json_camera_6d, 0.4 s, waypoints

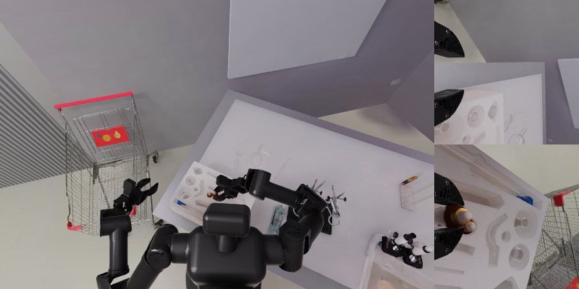R -7 285 1311, -61 37 70, 10 -84 53, 30. L -353 211 1268, 42 -35 83, 87 40 -27, 45. Camera 1478, -1 -53 -85
{"right": {"position": [-0.007, 0.285, 1.311], "rotation": [-0.783, -0.394, -0.481, 0.099, -0.843, 0.529], "gripper": 0.030}, "left": {"position": [-0.353, 0.211, 1.268], "rotation": [0.239, -0.844, -0.479, 0.873, 0.403, -0.273], "gripper": 0.045}}

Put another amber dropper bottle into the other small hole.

{"right": {"position": [-0.001, 0.292, 1.319], "rotation": [-0.735, -0.425, -0.529, 0.100, -0.838, 0.536], "gripper": 0.018}, "left": {"position": [-0.353, 0.211, 1.268], "rotation": [0.240, -0.844, -0.480, 0.873, 0.403, -0.273], "gripper": 0.046}}
